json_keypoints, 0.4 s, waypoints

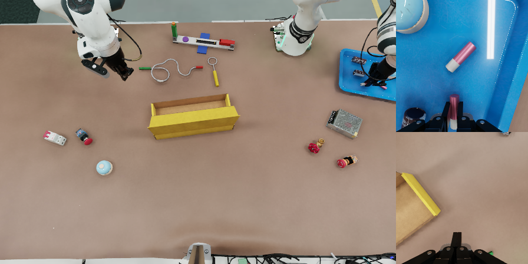R 340 -281 243, 0 1 -100, -47 -88 -1, 1. L 242 858 25, 1 0 -100, 100 2 1, 13. Camera 875 20 1044, -35 -1 -94, 0 100 -1
{"right": {"points": [339.9, -282.0, 363.2, 345.0, -272.2, 243.3, 335.1, -290.4, 243.1]}, "left": {"points": [241.0, 858.1, 145.3, 258.5, 858.2, 25.4, 225.2, 857.4, 25.2]}}

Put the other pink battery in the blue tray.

{"right": {"points": [340.1, -281.9, 363.2, 345.0, -272.4, 243.3, 335.5, -290.0, 243.2]}, "left": {"points": [242.5, 853.9, 151.6, 268.5, 853.2, 32.0, 220.5, 852.0, 31.2]}}
